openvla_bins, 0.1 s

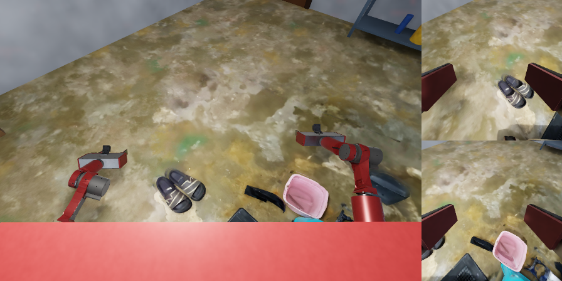R 445 -34 921, 3 -25 97, 100 1 -3, 92. L -438 56 918, -4 -23 97, 100 -1 4, 92. Base. Camera 1400, 0 -56 -83

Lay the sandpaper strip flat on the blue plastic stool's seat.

128 128 128 128 128 128 254 128 128 128 128 128 128 254 131 126 128
